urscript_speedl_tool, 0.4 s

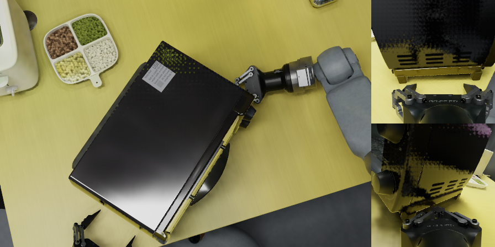R 72 1133 329, -94 33 -8, -19 -30 93, 0. L -158 1132 12, 48 53 70, 82 1 -58, 100. Camera 1146, 0 98 21, 100 0 0

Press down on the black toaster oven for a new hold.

speedl(in_tool([-0.001, 0.001, 0.033, 0.03, 0.05, -0.02]), a=5) # right
rq_move(255) # right
speedl(in_tool([0.001, 0.002, 0.028, 0.09, 0.00, -0.06]), a=5) # left
rq_move(3) # left
